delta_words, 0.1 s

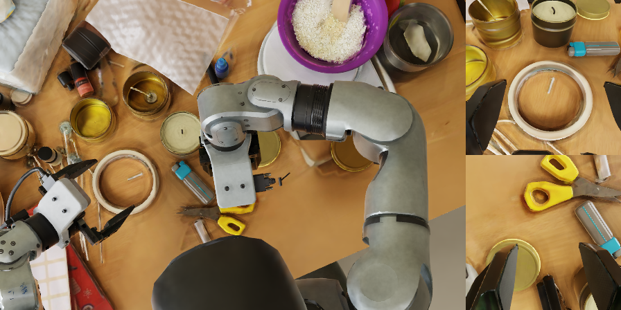R 0 892 120, 7 96 -28, -99 4 -13, 48. L -177 902 93, 68 48 56, 64 -1 -77, 82. Camera 963, 0 99 15, 100 0 0

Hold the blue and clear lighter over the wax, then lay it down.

R left 19 down 2 tipaway 5 ccw 10 tipleft 3 close 1 L tipaway 0
